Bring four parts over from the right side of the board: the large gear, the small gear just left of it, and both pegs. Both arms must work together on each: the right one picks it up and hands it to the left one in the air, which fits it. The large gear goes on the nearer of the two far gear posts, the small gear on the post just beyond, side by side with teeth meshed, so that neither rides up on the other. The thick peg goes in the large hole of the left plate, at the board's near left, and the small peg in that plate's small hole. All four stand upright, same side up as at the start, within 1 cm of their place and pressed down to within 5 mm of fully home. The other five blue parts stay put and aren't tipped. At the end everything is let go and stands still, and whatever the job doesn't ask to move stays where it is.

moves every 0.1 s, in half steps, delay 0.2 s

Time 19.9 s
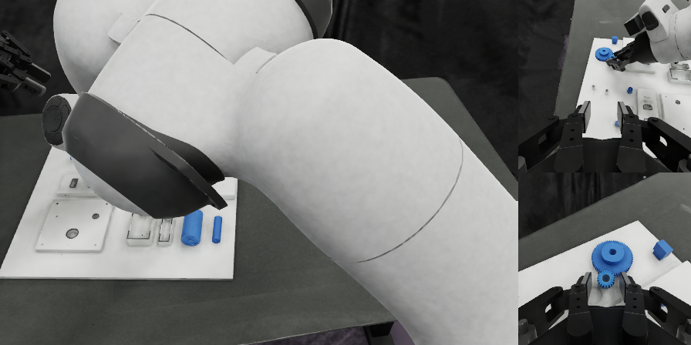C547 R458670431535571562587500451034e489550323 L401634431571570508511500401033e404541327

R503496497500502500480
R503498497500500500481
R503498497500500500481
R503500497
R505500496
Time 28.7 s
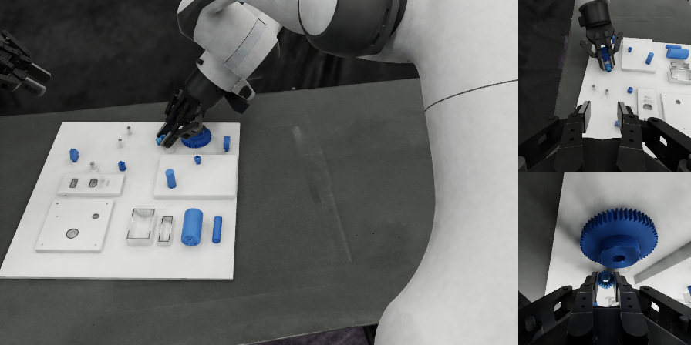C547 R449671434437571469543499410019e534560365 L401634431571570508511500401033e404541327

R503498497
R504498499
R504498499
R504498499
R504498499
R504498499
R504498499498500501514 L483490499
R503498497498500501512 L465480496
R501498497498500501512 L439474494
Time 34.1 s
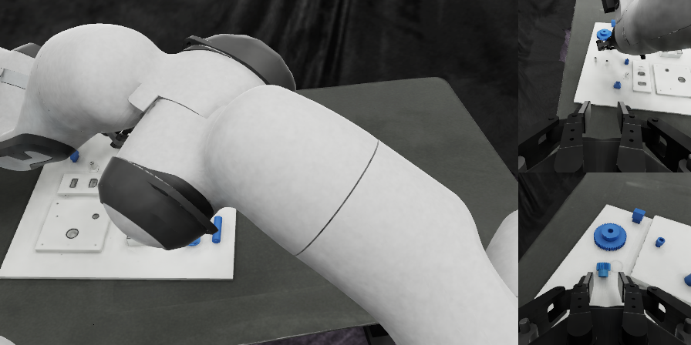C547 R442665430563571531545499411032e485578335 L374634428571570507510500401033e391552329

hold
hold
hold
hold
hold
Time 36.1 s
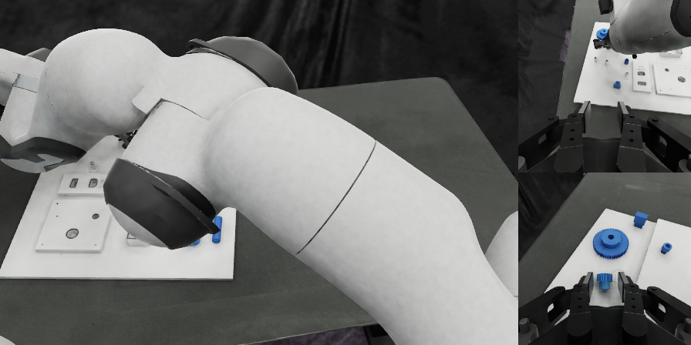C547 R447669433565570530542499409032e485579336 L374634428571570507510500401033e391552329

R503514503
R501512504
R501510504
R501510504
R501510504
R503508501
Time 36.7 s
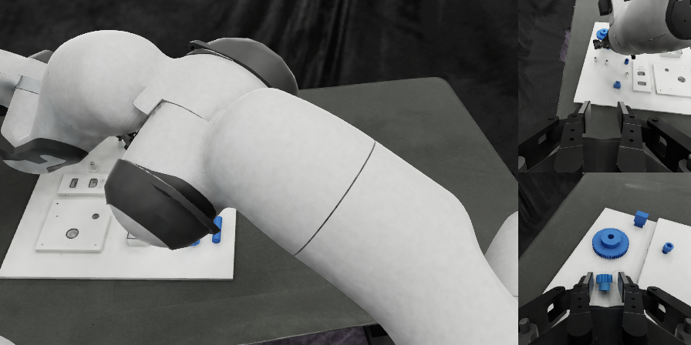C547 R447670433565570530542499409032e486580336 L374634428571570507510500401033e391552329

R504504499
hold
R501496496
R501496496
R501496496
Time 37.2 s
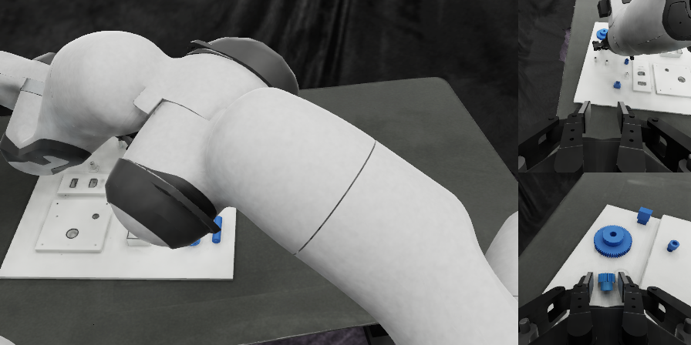C547 R447671434564570531543500410032e486580337 L374634428571570507510500401033e391552329

R501496496
R501496496
R499496496
R497496497
R497498497
R497500497
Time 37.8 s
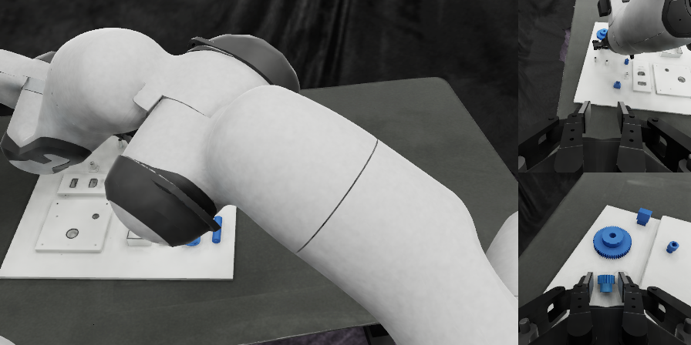C547 R448671434564571530543500410032e486579337 L374634428571570507510500401033e391552329

R499500496
R499500496
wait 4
R502500499499502498468
R502500499499502498468
R502500499499502498470
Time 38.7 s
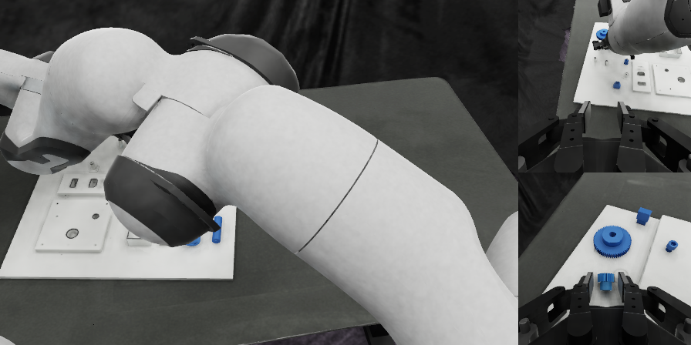C547 R447671433564571530543500410030e486579336 L374634428571570507510499401033e392552329

R498500501500502500481
R496502501500502500481
R496502501500500500481
R497502503
R497504503
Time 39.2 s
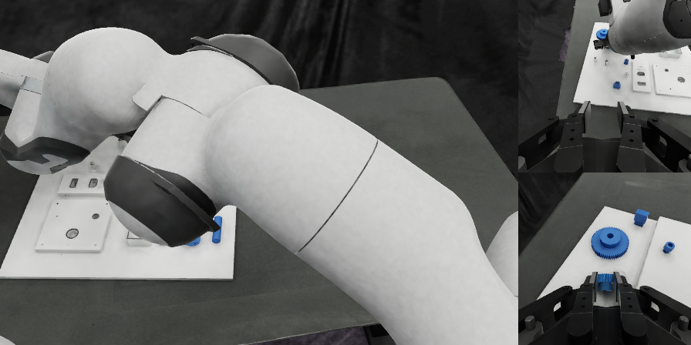C547 R448670433565570530542499409019e486579336 L374634428571570507510499401033e392552329

R497504505
R499504504
R499506504
R499506504
R501506504
R501504502
R501472502
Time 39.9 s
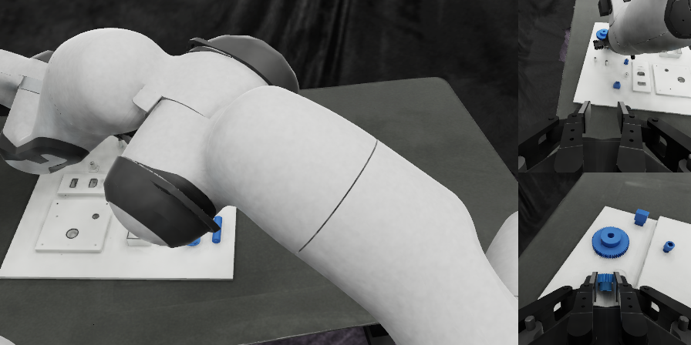C547 R447670433565570530542500409019e486579336 L374634428571570507510499401033e392552329

R500440500
R500436500494506514490
R501436497486512528490
R506444494481516540490
R512452490477518547490
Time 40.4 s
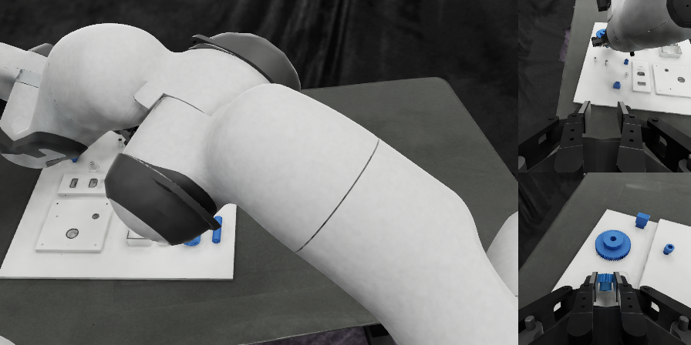C547 R446665434562573528540502408019e487576338 L374634428571570507510499401033e392552329

R515458489478518549490
R518458484478516551490
R520474483480516550490
R524488482481514552490
R523506478483514552490
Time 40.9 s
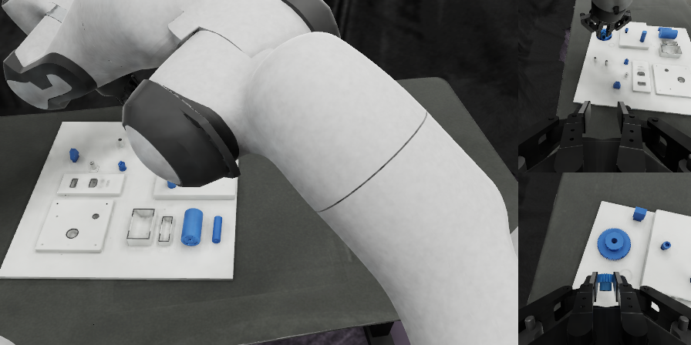C547 R447658438538592511524502403019e496563343 L374634428571570507510499401033e392552329

R519518475485514551490
R514522471486514550490 L520494502
R509520468489514552490 L539488504
R506512467492514549490 L568488508
R506504465495512544490 L591488509
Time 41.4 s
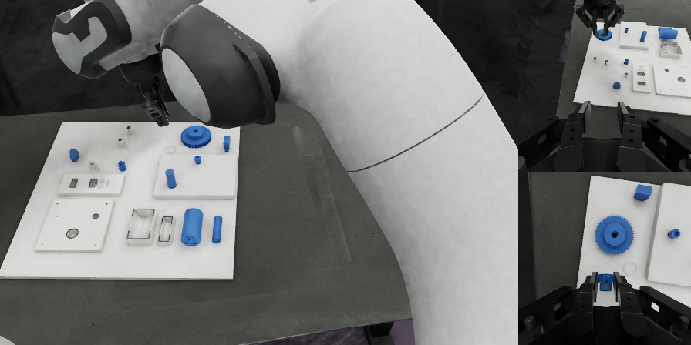C547 R449664440507600501511500401019e506554347 L376633428571570507510500400033e394550329

R508496464496510535490 L593490509
R505492463498504534490 L599494509
R503492463499500536490 L599500509501494496500
R504492465499498536490 L593502509501494496500
R509492468499498536490 L595510508499494496500
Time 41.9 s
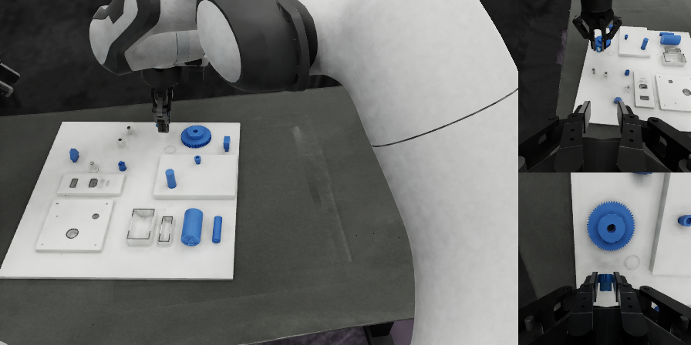C547 R448666440485599499504499400019e513550350 L390633430570572506508500400033e399545328

R511492469499498536490 L597514507499494496500
R509490470501496535490 L593516509498492494500
R509490470503496535490 L592524511498492494500
R509490468503496535490 L590530512498494494500
R507492468504496532490 L583534512499494496500
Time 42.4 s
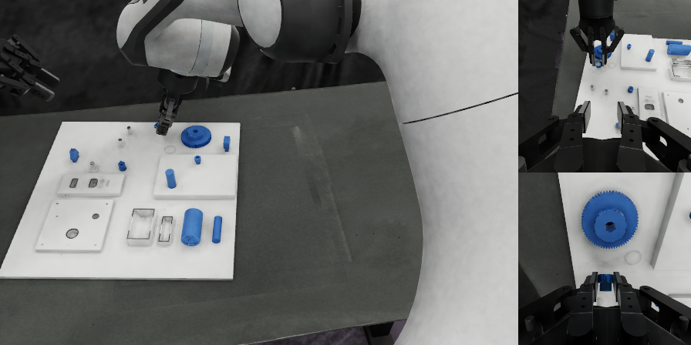C547 R448667440459591497503498400019e523548355 L408639431570571506508500400033e406541328

R507494468502496533490 L579542513499494496500
R505498469502496533490 L573548513499494496500
R504502472503496530490 L563548514501494496500
R503508476504496520490 L544534513501494496500
R500512475504498520490 L532536515500494494500
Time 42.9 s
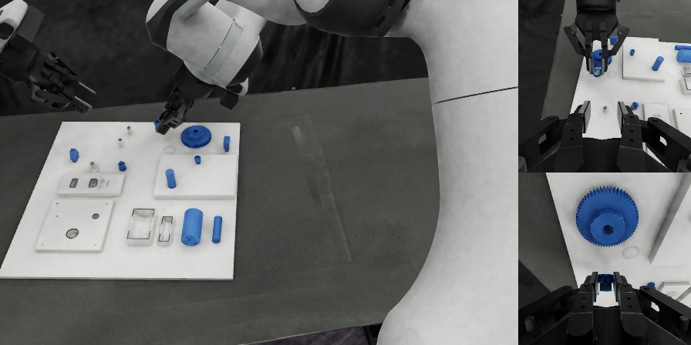C547 R449665439440580496504498400019e533549359 L421646432569572506508500400033e410541329

R496512474503498522490 L524536518500496494500
R494512473503498524490 L521538519502496493500
R498512473503496518490 L519536521502496493500
R500514475503496516490 L519534521503498495500
R497512471502496514490 L517530522503498495500
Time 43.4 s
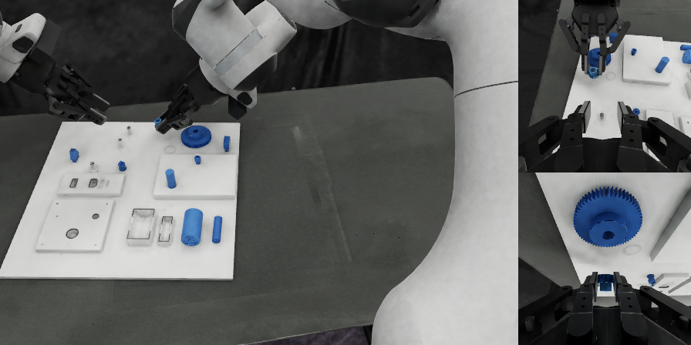C547 R449666439428569496503498400019e541552363 L424652431569572506510499400033e411542330

R493510471502496514490 L517528522503498495500
R492508469502496514490 L515524522505498494500
R492510469502494508490 L515524522505498494500
R494510468503494503490 L515526522504498492500
R494510468503494501490 L514522523502498493500
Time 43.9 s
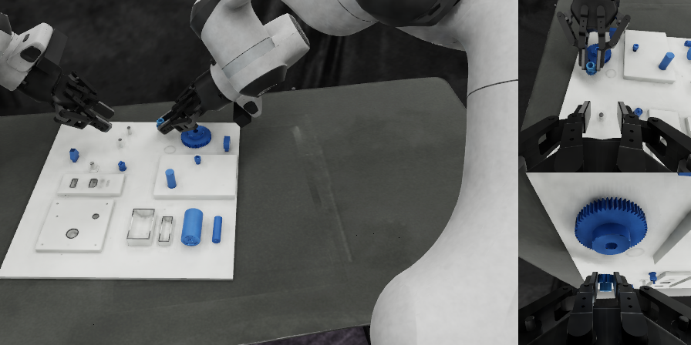C547 R449666440421562497502498400019e546555365 L425656431569572506510499400033e411543332

R492506467502494499490 L513518521502498493500
R492506467502494499490 L512512524503498495500
R492506469502494499490 L510508526505498494500
R492508469502494499490 L510506526505498494500
R495508470 L510506524505498494500
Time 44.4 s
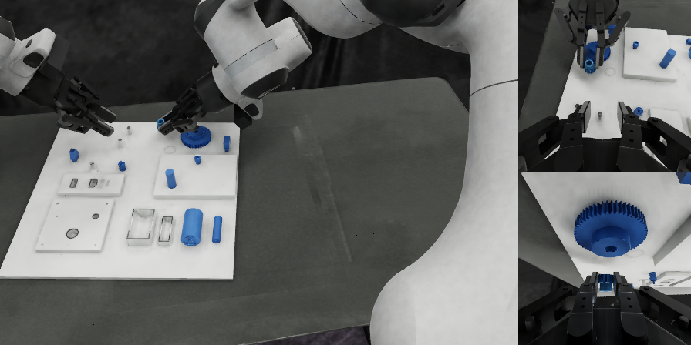C547 R449666439421561497503499400019e547555365 L426658431569572506510499400033e411545333

R499506477 L507508523503498495500
R502502487 L503506518
R505498496 L500504513
R505496503 L498502507
R505494503 L499498503
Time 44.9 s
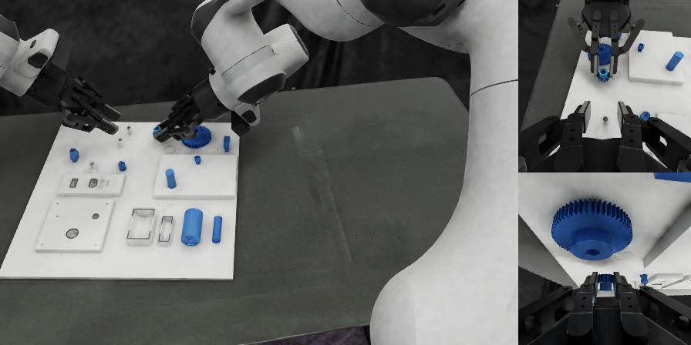C547 R448668435421561495506499400019e547555365 L427659434570571507510500401033e411546333

R505494503 L497494499
R503494501 L499494496
R502496499 L499494496
R501498497 L500496494
L502496493
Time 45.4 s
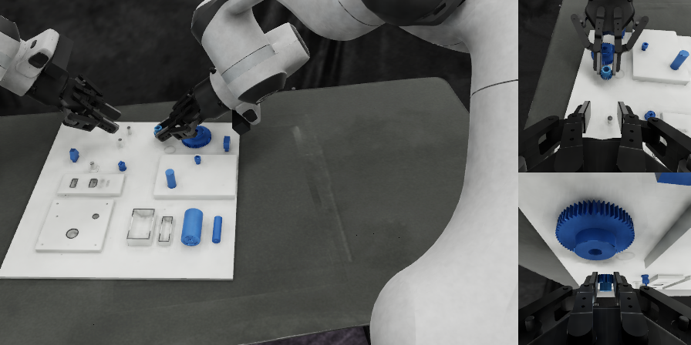C547 R448667436421561496505500400019e547555365 L427659435570571508511500401033e411547334

L502496493
L502496493
L503496495
L501498496
L501498496
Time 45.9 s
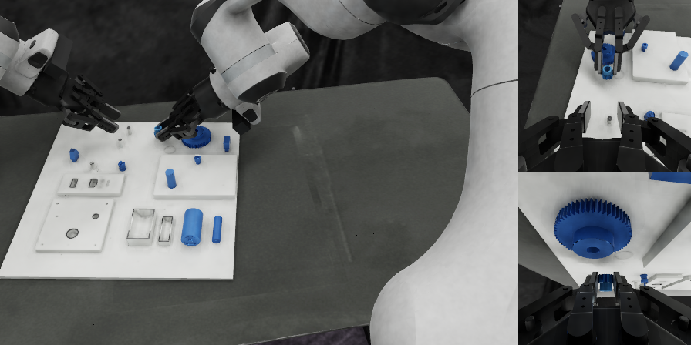C547 R448667435421561496505499400019e547554365 L427659434571570508511500401033e410547334

L499498496
R500506500 L499498496
R500512500501500497490 L499498496
R500514500 L499498496
R500518500 L499498496
R498520501501500496490 L499498496
R498520501 L501498496
R496522501 L501498496
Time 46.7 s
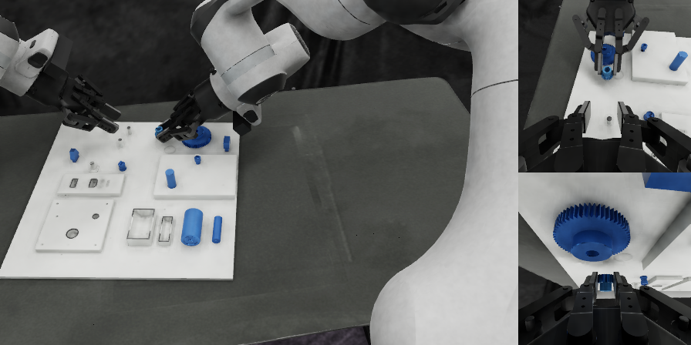C547 R449668435422562496505500400019e547554365 L427659434571570508511500401033e410547334

R496520501 L501498496
R494518502
R492516502
R492516502
R493516504
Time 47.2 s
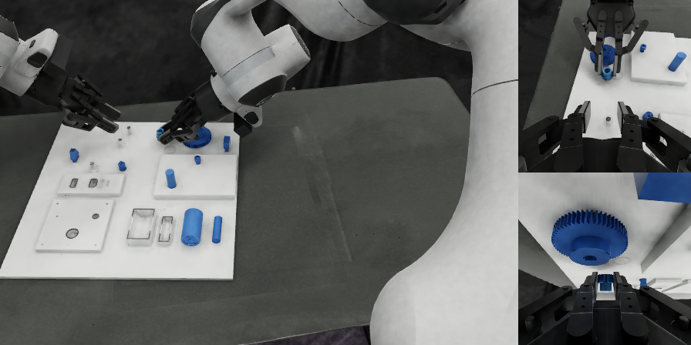C547 R449669435422563496504499400019e546554365 L427658434571570507510500401033e410547334

R493514504
R494512506
R494508508
R495504510
R497502509
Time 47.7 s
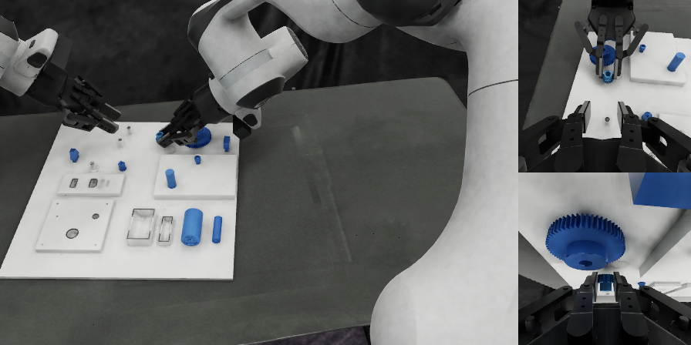C547 R449671434423564496505500400019e545555365 L427658434571570507510500401033e410546334

R500502506
hold
hold
hold
hold
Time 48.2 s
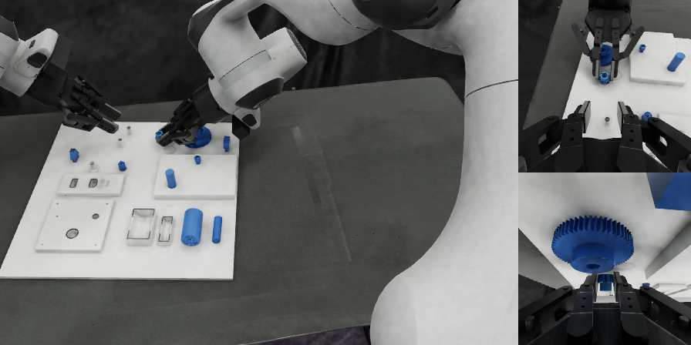C547 R449671436423563497504500400019e545556365 L427658434571570507510500401033e410546334

hold
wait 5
R501498497499498498514
R501498497499498498512
R501498497497500499512
R499498498497500499505
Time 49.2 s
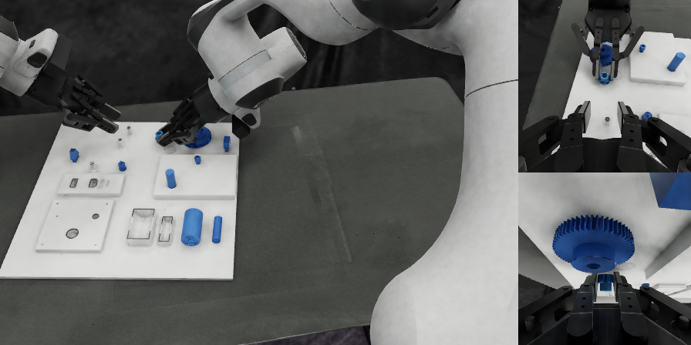C547 R449671436423564496505501400026e545556366 L427658434571570507511500401033e410546334

hold
hold
hold
hold
hold
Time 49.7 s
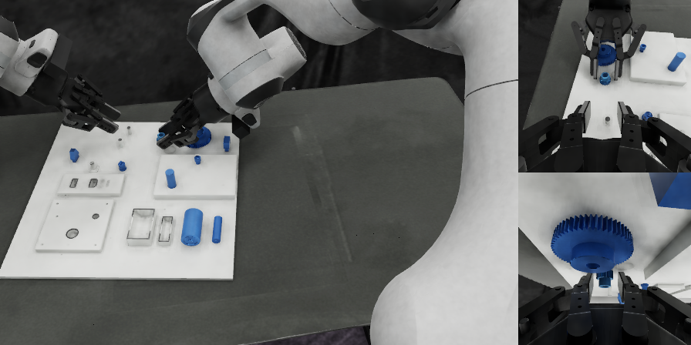C547 R448671435423564496506500400032e545556366 L427658434571570508511500401033e410546334

hold
hold
hold
hold
R502492499501500497500
